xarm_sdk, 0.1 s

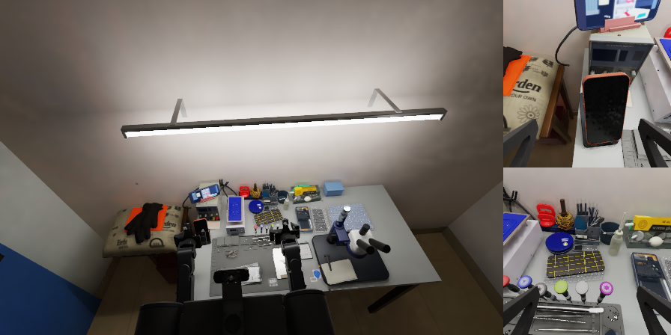R 449 -223 170, 92 6 -39, 7 -100 3, 99. L 454 224 159, 88 3 -48, 4 -100 2, 99. Camera -124 -50 1196, 70 -4 -72, -7 -100 -2
right.set_servo_cartesian([449.2, -222.9, 170.4, 176.1, -66.8, 7.8])
right.set_gripper_position(840)
left.set_servo_cartesian([453.7, 223.9, 159.3, 178.0, -61.2, 4.2])
left.set_gripper_position(845)

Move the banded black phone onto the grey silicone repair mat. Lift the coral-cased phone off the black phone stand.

right.set_servo_cartesian([466.1, -222.3, 181.5, 162.4, -63.4, 28.3])
right.set_gripper_position(845)
left.set_servo_cartesian([473.2, 203.9, 166.4, 177.3, -53.2, 6.9])
